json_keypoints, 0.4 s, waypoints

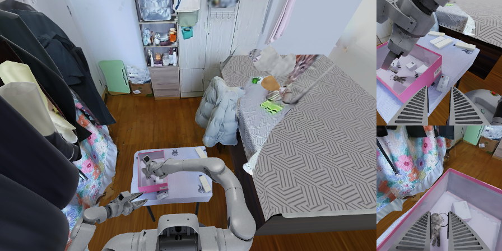R 556 256 99, 48 44 -76, 68 -74 1, 34. L 315 229 162, 52 -56 -64, -73 -68 0, 45. Camera -120 -16 1281, 68 -4 -73, -4 -100 1
{"right": {"points": [497.9, 203.9, 190.4, 537.5, 276.0, 99.0, 574.0, 236.2, 99.4]}, "left": {"points": [252.4, 296.2, 239.3, 291.2, 206.8, 162.0, 338.9, 251.5, 162.0]}}

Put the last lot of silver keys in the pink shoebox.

{"right": {"points": [495.6, 203.0, 138.0, 535.6, 273.4, 46.2, 568.7, 237.9, 46.2]}, "left": {"points": [252.3, 296.2, 239.3, 290.9, 206.6, 162.0, 339.2, 251.8, 162.1]}}
